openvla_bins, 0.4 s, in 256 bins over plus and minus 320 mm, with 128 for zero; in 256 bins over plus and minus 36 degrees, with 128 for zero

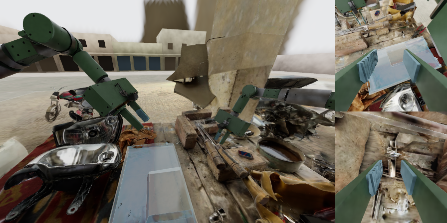R 277 153 586, -36 89 28, -33 -40 85, 33. L -85 33 357, 63 75 22, -17 40 -90, 48. Base. Camera 430, 0 -91 -42

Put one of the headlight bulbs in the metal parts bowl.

128 131 129 128 128 128 99 128 128 128 128 128 128 141 128 128 128
